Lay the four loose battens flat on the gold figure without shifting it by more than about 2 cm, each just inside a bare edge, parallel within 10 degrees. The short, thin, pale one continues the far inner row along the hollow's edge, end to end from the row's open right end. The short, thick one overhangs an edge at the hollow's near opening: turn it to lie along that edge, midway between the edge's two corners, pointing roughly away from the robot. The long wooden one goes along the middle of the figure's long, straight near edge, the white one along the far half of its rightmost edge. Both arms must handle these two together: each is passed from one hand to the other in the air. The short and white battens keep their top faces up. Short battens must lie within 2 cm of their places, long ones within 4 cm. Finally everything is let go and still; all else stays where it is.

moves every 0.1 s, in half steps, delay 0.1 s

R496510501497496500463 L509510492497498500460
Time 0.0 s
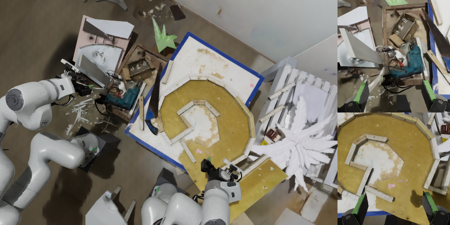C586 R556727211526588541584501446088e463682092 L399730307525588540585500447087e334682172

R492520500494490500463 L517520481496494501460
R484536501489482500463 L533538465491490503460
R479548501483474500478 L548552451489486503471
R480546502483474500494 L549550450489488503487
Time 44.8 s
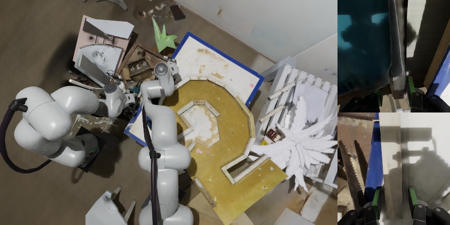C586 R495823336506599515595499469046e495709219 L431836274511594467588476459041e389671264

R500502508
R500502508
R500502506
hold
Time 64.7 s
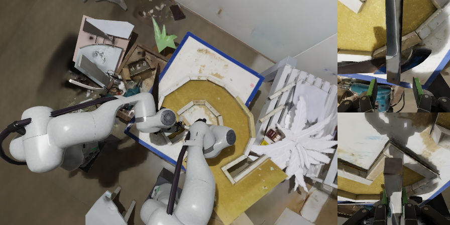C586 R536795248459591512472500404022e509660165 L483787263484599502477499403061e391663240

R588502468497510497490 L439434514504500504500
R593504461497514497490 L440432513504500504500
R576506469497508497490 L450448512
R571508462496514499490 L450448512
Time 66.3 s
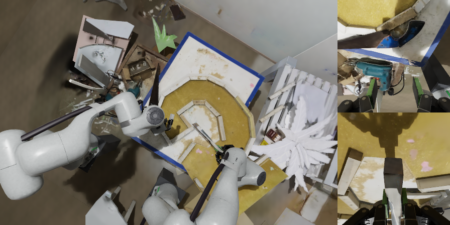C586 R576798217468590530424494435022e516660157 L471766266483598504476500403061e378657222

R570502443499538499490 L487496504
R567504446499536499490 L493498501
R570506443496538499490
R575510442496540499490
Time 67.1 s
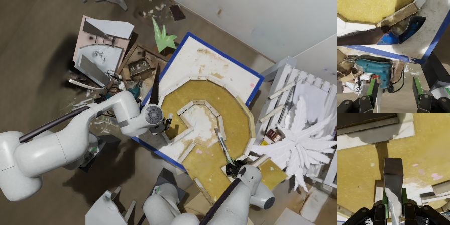C586 R593798199480590539405493468022e519660153 L469766267483598505477501403061e377657221

R583522442493536501490
R590522441493538501490
R590520444492536500490
R594522442492536500490
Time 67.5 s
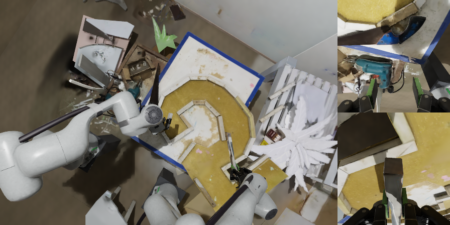C586 R601799190486590542401491487022e522661153 L469766266483598505477501403061e377657221

R596522438492538500490
R592522442493536501490
R593522438493536501490
R596522435492538500490
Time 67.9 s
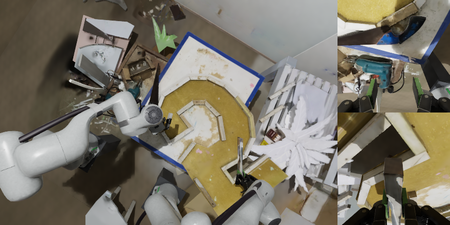C586 R610800181493590543401490505022e526663153 L469766266483598505477501403061e377657221

R593522438492534500490
R594522437492536500490
R597522434493538501490
R592522437491536503490
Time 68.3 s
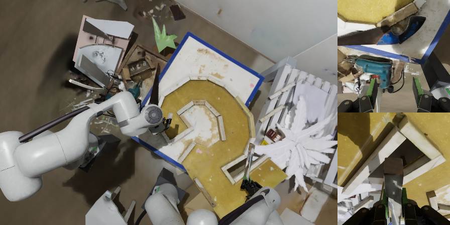C586 R620801172500590543404489524022e530665154 L469766266483598505477501403061e377657221

R593524432490536501490
R596524432490536501490
R592524437492534500490
R593524432492536500490
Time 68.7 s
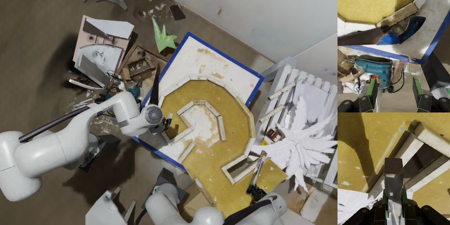C586 R628801164506591542409488540022e534667155 L469766266483598505477501403061e377657221

R596524427491538503490
R592524431491534503490
R593524430491534503490
R596524430491536503490
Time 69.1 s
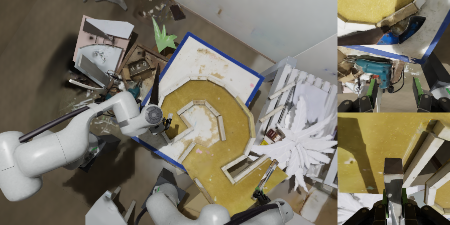C586 R639803154513591539420487558022e540671156 L469766266483598505477501403061e377657221

R590524435491534503490
R592534434493534501490e565554507
R590544432493534501490e569560505
R589550434492532500490
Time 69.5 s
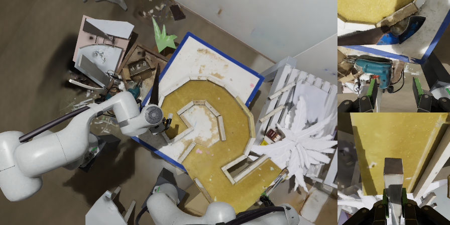C586 R648804145518592535432486572022e546676156 L469766266482598505477500403061e377657221

R574574448492524500490
R561594463492518500490
R551608475493512501490
R541590482493508501490
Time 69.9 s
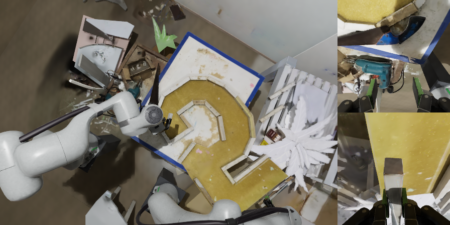C586 R654813139522592532442486580022e553682156 L469766266482598504477500403061e377657221

R537582487492502500490
R533570488493500498490
R530562491494498497490
R527558491493498496490
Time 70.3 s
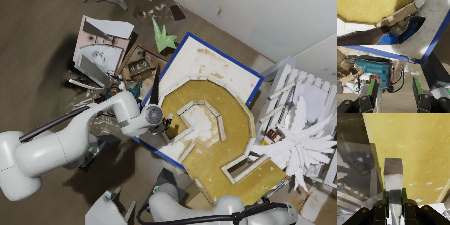C586 R655822139521593531444485582022e559688157 L469766266482598504477500403061e377657221

R526544489494496494490
R526542489493496496490
R526538489496496496490
R526538489496496496490
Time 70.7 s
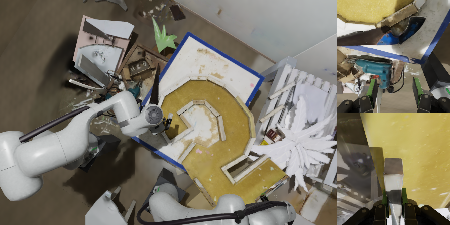C586 R656826139521593530445486582022e561691157 L469766266483598505476500403061e377657221

R523538489494494497490
R523540489493494496490
R521540490493494496490
R523540492493496496490
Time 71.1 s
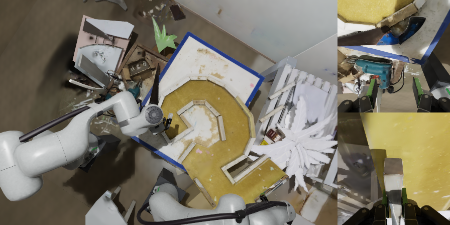C586 R656829138521593531444486582022e562692157 L470766266483598504476500403061e377657221

R521534490494496497490
R521530490494496497490
R521524490496496496490
R521522490496496496490
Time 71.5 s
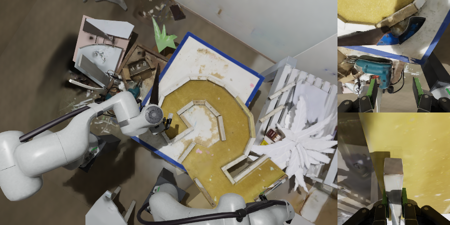C586 R656830138521593530444486582022e562693157 L470766266483598504476500403061e377657221

R520522492496496496490
R520522492494494497490
R517520492494496497490
R513516493
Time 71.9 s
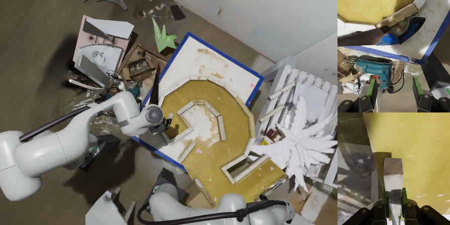C586 R657832138522593529443488581022e563695157 L470766266483598504476500403061e377657221

R507510496
hold
hold
R499494501
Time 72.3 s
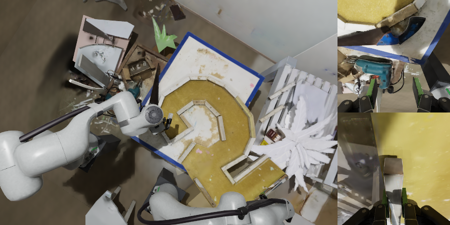C586 R659834137522593528442489581022e565697158 L470766266483598504476500403061e377657221

R499494501
R496494501
R496494501
R496494501
R496494501
R496494501
R496494501
R496494501
R496496501
R496498501
R494500500
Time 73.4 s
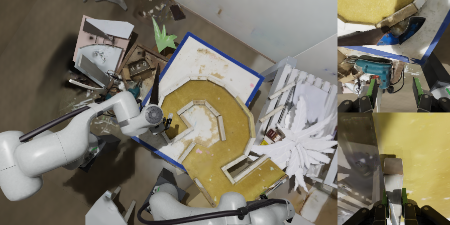C586 R659833137522593528442489581022e564697157 L470766266483598504476500403061e377657221

R493500501
R493500501
R494500500
hold
hold
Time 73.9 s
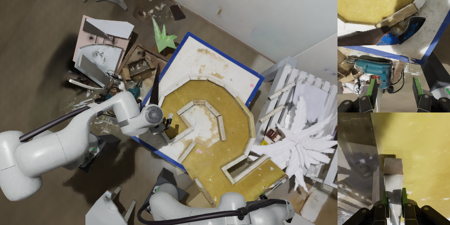C586 R658833137522593528443489581022e564696157 L470766266483598504476500403061e377657221

hold
hold
R501500501500500500540
R501498501500500500540
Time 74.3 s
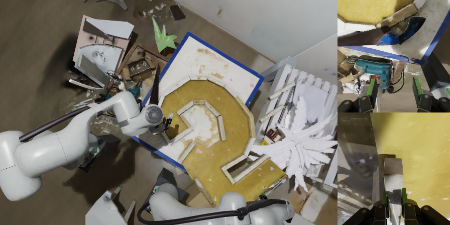C586 R658833137522593528443489581022e564696157 L470766266483598504476500403061e377657221

R501486501500500500540
R501472501500500500532
R499460501500500500519
R494452500500500503506
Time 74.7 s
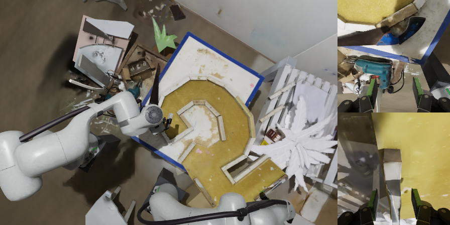C586 R660830138524593529443489581063e563694157 L470766266483598504476500403061e377657221

R490430498
R486412497497498506500
R484398498498498507500
R483392500498500507500
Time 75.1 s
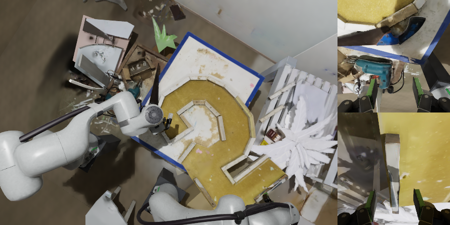C586 R661818137525592530442490581063e559688157 L470766266483598504477500403061e377657221

R482412501498500507500
R480436500497502508500
R482470498497502508500
R483492497496500510500
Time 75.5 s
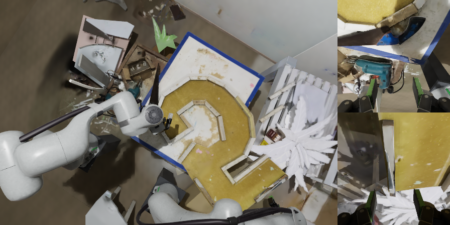C586 R660805138526592531442489581063e553681156 L470766266483598504477500403061e377657221

R486506494494500508500
R490508493494500508500
R492506494494500508500
R493506493494500508500
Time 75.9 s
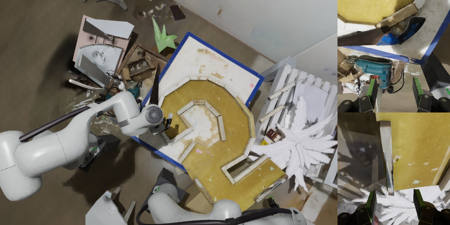C586 R659805138525592531442489580063e552680156 L470766266483598504477500403061e377657221

R496504496496502507500
R500504497
R503504497
R503504497
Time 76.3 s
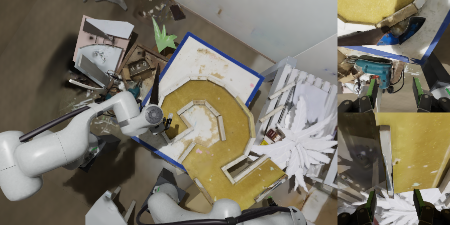C586 R658805138522593529443488581063e552680157 L470766266483598504477500403061e377657221

R504504496
R504504496
R506504497
R504504499
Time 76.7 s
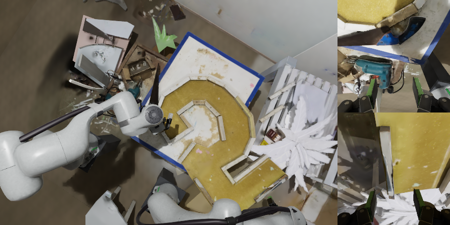C586 R658805137522593529443488581063e552680157 L470766266483598504477500403061e377657221

R506504500
R506502500
R506500500
R506500500
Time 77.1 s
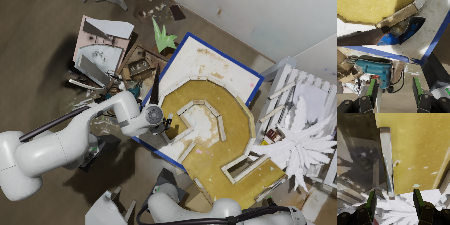C586 R658805137522593529443489581063e552681157 L470766266483598504477500403061e377657221

R503500500
R503500500
hold
hold
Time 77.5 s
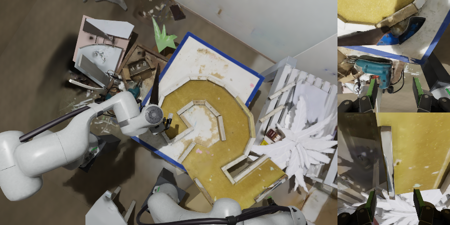C586 R659805137522593528443489581063e552681157 L470766266483598504477500403061e377657221

hold
hold
hold
hold
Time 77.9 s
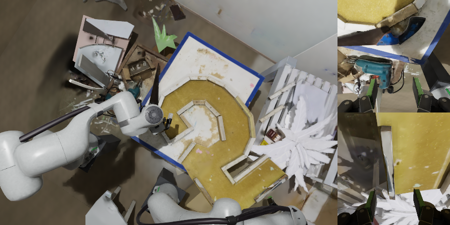C586 R659805137522593528443489581063e552681157 L470766266483598504477500403061e377657221

hold
hold
hold
hold
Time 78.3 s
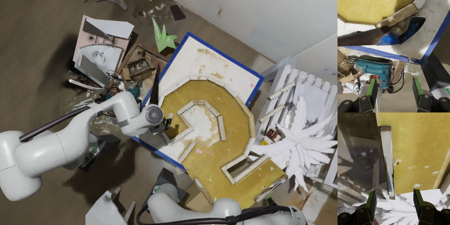C586 R659805137522593528443489581063e552681157 L470766266483598504477500403061e377657221

hold
hold
hold
hold
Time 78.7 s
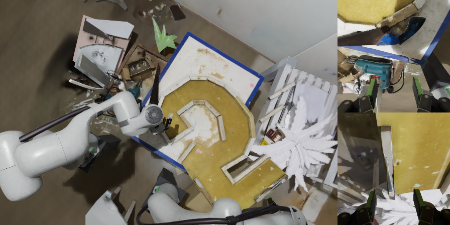C586 R659805137522593528443489581063e552681157 L470766266483598504477500403061e377657221

done
